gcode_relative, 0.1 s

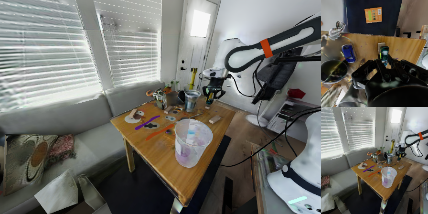R 445 -177 46, 2 1 -100, -100 7 -2, 28. Camera 392 505 371, 47 -70 -54, -83 -56 1

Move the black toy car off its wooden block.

G91 G1 X-3.8 Y1.9 Z2.1 A0.0 B0.1 C-4.3 S0.0
